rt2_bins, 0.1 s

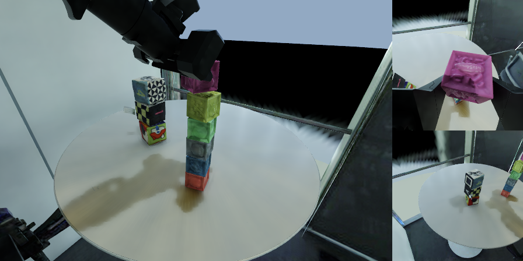R 523 -158 315, 77 -22 -60, -28 -96 0, 49. Camera 229 -350 388, 73 47 -49, 55 -83 3

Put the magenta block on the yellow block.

0 131 128 124 128 128 128 148
